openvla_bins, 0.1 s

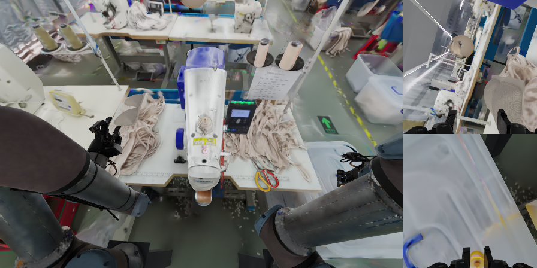R 647 233 722, 2 58 82, -89 -37 28, 19. L -381 -44 682, -2 -75 67, 28 63 72, 50. Camera 745, -2 -58 -81

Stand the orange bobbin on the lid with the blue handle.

128 150 126 128 128 128 0 128 128 128 128 128 128 145
